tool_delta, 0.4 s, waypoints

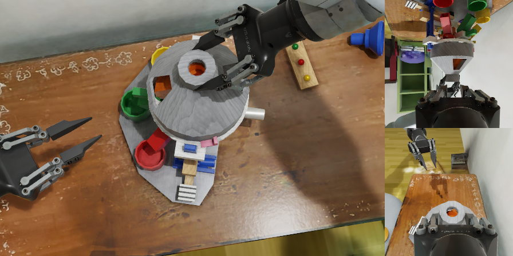R -5 607 224, -70 71 -11, -17 0 99, 51. L -151 599 138, 85 14 50, -51 0 86, 27. Camera 864, -2 97 23, 100 2 0

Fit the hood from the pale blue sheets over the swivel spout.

R498499502496500504459 L501500500500500500501
